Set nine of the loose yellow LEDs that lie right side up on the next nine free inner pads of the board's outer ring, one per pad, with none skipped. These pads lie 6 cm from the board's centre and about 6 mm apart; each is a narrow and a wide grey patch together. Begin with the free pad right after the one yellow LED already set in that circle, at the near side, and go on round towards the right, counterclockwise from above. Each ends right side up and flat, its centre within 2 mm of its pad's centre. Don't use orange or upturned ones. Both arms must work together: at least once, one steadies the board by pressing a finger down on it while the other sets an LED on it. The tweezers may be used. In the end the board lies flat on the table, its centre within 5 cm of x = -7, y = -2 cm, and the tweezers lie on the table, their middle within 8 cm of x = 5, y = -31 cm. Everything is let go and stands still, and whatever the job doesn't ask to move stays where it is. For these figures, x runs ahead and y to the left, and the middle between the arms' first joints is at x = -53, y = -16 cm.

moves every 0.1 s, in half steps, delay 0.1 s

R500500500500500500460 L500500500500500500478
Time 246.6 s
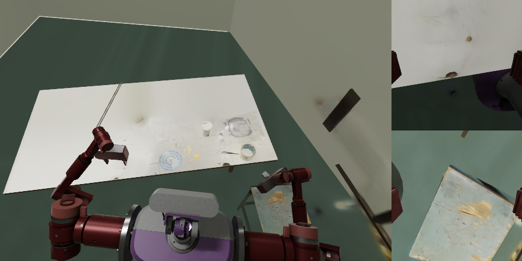C556 R605789359501596528583483554092e633769271 L399771379498600499600502493092e351753329

R499504494498500500460 L504502500500500500478
R499504494498500500474 L504502500500500500491
R500504496498502500489
R500504496498502500495
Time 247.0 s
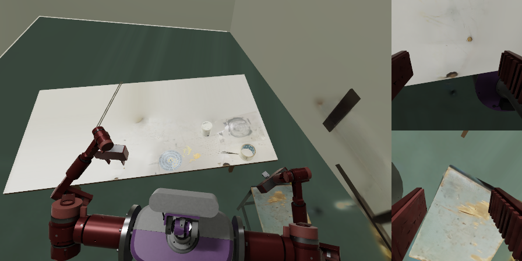C556 R606789359501596528583483554049e633769271 L399771379498600499600502493072e351753329

R500502496
hold
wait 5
L521504510502502498500e511502509
L580514532506508495500e546506533
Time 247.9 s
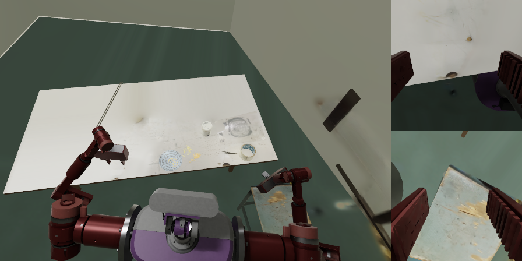C556 R606789358501596528583483553047e633769271 L399771379499600499600501493071e353753331

L653520558509516491500e591508563
L714518570513524491500e627502581
L750506568519530492500e650490587
L759492553525532493500e657476578
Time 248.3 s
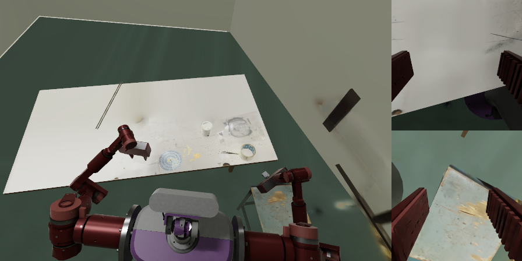C556 R606789358501596528583483553047e633769271 L441775393505599509597497477071e375753344

L741480535526530495500e647468563
L695478518524526498500e621466544
L621482505516516498500e577476524
L546492501506506499500e531490509
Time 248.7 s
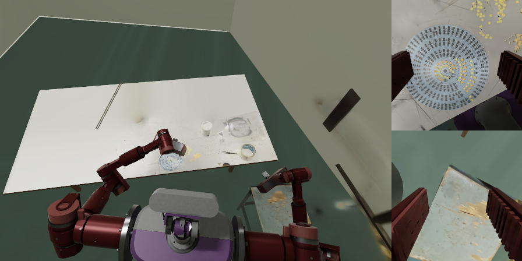C556 R606789358501596528583483553047e633769271 L479772397510597522592499461071e398748354

L508496501
L500500500
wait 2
L494504501500504500500e492502499
L482516500502514496500e465512490
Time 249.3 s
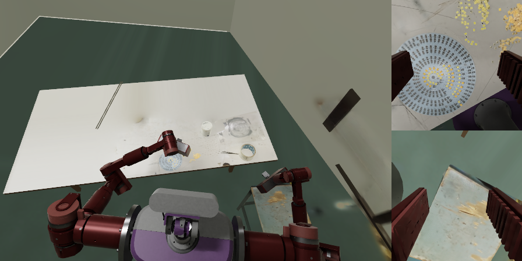C556 R606789358501596528583483553047e633769271 L482772397511597523591500459071e400748354

L464532500503524494500e433522477
L449542495503534492500e408528463
L438544488505540489500e390528451
L434540481509540491500e383524442
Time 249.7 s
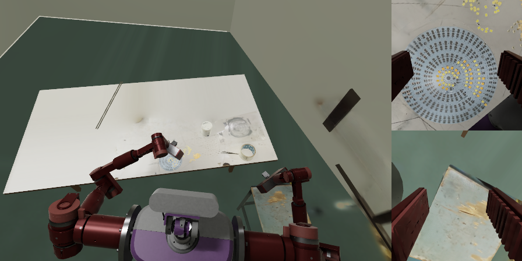C556 R606789358501596528583483553047e633769271 L473779397523595523578496437071e383752347

L435532475513538493500e387514437
L443524474513536493500e399506440
L453516477510528495500e420500450
L470510485506516497500e452498469
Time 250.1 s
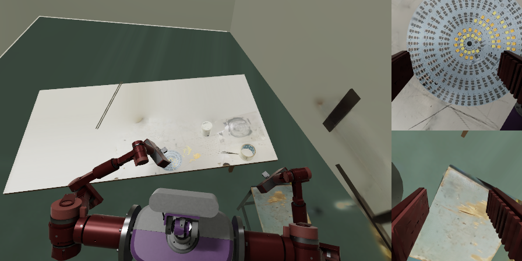C556 R606789358501596528583483553047e633769271 L462783392533591524560499420071e366754338

L487504493e483500488
hold
hold
hold
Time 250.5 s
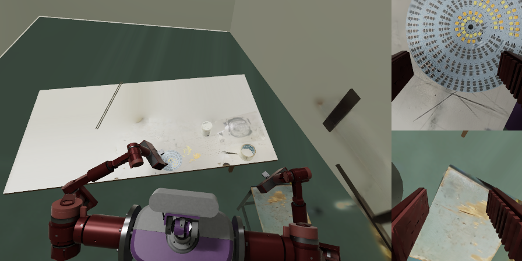C556 R606789358501596528583483553047e633769271 L460784391535591524556500417071e360754334

hold
R496496504500504502500e499500506
R486484516501514508500e489504527
R473466529501526514500e477506553
R460450536502538518500e467504574
R450438541502542522500e461500589
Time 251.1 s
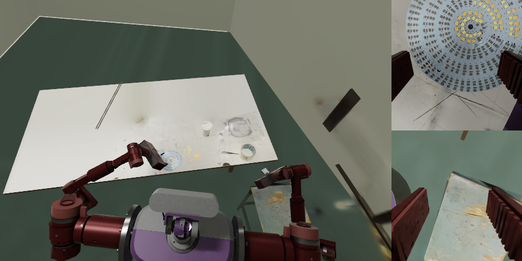C556 R601783363498596529593492536047e629770281 L460784391535591524556500417071e360754334

R446430542501542524500e458494595
R448430538498542522500e458488595
R453434531498536518500e461484585
R462446524499526514500e468484564
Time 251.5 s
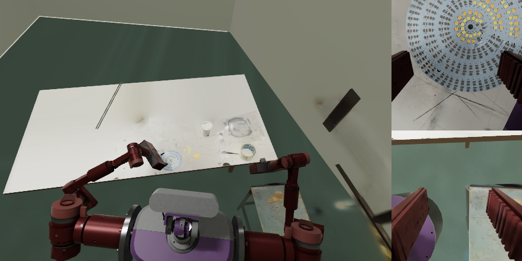C556 R591771370492595529599506508047e622769296 L460784391535591524556500417071e360754334

R477466514501514508500e482490538
R490488505500506504500e492496515
hold
hold
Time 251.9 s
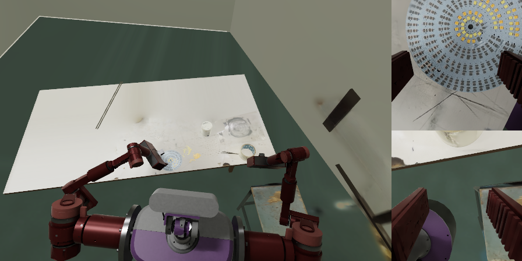C556 R587765372489595530599512499047e618767304 L460784391535591524556500417071e360754334

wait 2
R498500502e500500502
R494500505500504502500e496500502
R489502507498508504500e492502503
R481506512499512506500e486502505
R476508517497518510500e482504504
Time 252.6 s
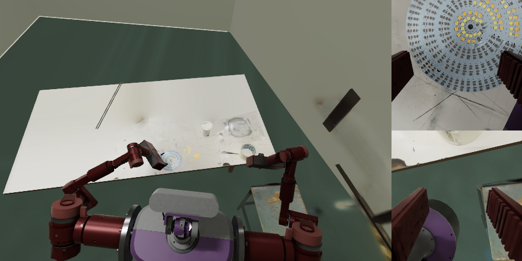C556 R585766373488595529599515493047e617767305 L460784391535591524556500417071e360754334

R470510521497522512500e479504506
R464512524497524512500e477504506
R459512526495526515500e473504509
R453512527494530517500e469504509
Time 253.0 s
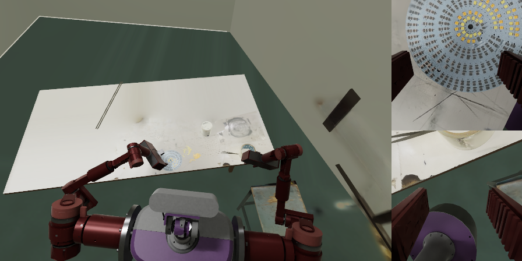C556 R579768378485594529595523476047e613768306 L460784391535591524556500417071e360754334

R447514530494532519500e465506510
R443516530494534519500e463506508
R439516531492536519500e461504510
R435516531490538519500e459504510
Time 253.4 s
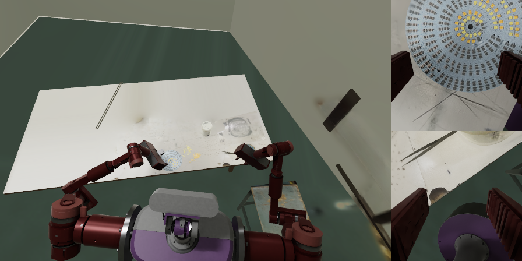C556 R568771384479593529581533452047e605769308 L460784391535591524556500417071e360754334

R431516531490540521500e457502511
R427518530490540521500e455502509
R424518528488540521500e453502509
R422516526486540520500e453500509
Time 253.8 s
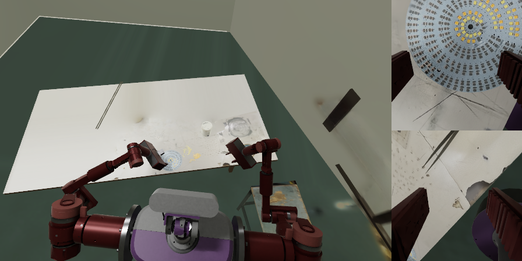C556 R554774391474592529556539427047e596770310 L460784391535591524556500417071e360754334

R420516526486542520500e453498509
R418516525486542520500e452498507
R418516521486540520500e452498505
R416514519486540520500e452496505
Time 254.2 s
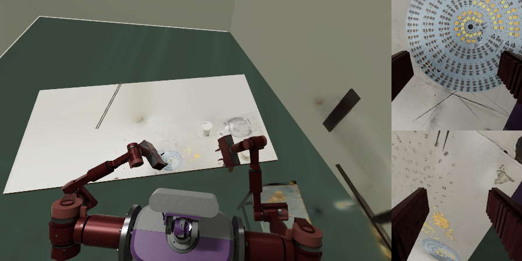C556 R535778397468590528519536409047e585769311 L460784391535591524556500417071e360754334

R415512517486538518500e454496505
R419512512486536518500e454494503
R421512510486536518500e456494501
R422510508486536516500e458494500
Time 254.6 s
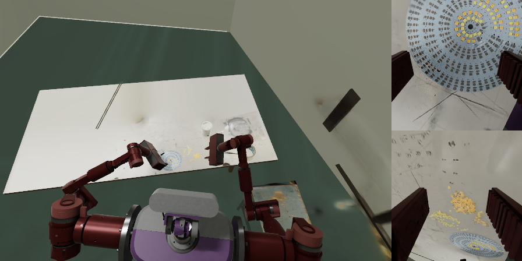C556 R520780400465589528491527404047e577768312 L460784391535591524556500417071e360754334

R424508506487534513500e460492502
R426506506487530513500e462492500
R432506503487528513500e464492500
R438506500489526513500e468494497
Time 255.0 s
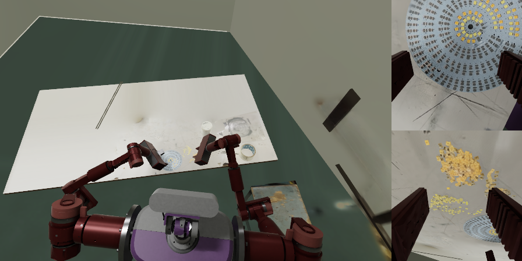C556 R504783401462588528462513409047e568767312 L460784391535591524556500417071e360754334

R444506500491524511500e472494497
R448504499491522509500e474494499
R454502499493518507500e476492501
R462502498495514507500e480494500
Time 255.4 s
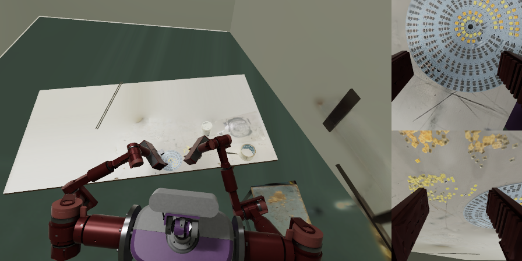C556 R493784401460587529446503416047e563766312 L460784391535591524556500417071e360754334

R472502499494510505500e486496499
R480502500496508504500e490496501
R488500499e494498499
R496500498e496500500
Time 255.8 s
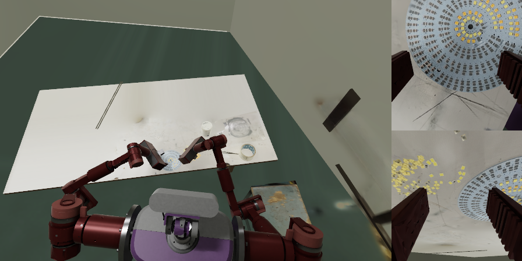C556 R489783402459587529441500419047e560765312 L460784391535591524556500417071e360754334

hold
hold
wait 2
R498504498500500500461 L500504500500500500460
R498508498500500500461 L502508500500500500460
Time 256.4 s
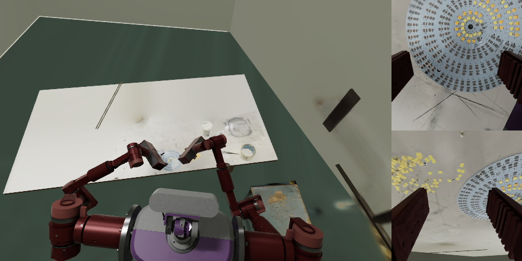C556 R488784402459587529441500419026e560765312 L460784391535591524556500417050e360754334

R498508498500500500482 L500510500500500500460
R500508498 L500508500500500500465
R500506498 L500508500500500500480
R500506498 L500508500e509512491
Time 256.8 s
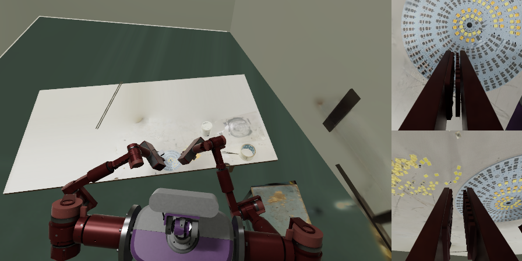C556 R488785401459586529441500419007e560765311 L460786390535591523556500417001e360755333

R500504498 L500508500e509514489
R498504496 L500506500
R498504498 L500506500
R500504498 L500506500
